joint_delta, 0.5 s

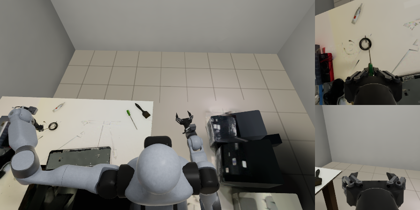R joints -75 78 29 116 12 -24 -6, 541 -205 123, 96 14 -23, 14 -99 0, 90. L joints 95 11 -47 -53 -37 40 55, 401 806 182, 19 21 -96, -21 -95 -25, 15. Camera -142 3 1266, 55 -1 -83, -4 -100 -1

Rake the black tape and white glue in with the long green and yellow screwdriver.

L315511705467417517603485
